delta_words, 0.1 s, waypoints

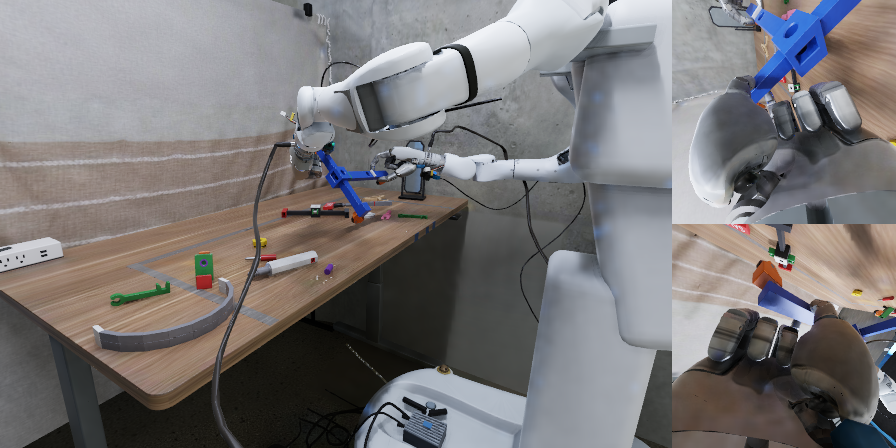R 133 166 1192, -76 65 2, 60 70 -39, 25, tips -48 -145 233, -46 -178 233, -20 -142 134, 1 -143 131, 21 -149 123. L -32 92 1057, 67 21 71, -60 72 35, 16, tips -62 152 217, -63 179 218, -32 149 122, -11 151 120, 9 157 112. Camera 329, 0 27 96, 100 0 0

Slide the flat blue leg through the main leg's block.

R right 2 down 3 near 5 tipnear 1 cw 1 close 25t500500500i500500500 L right 0 tipaway 0 close 16t500500500i500500500
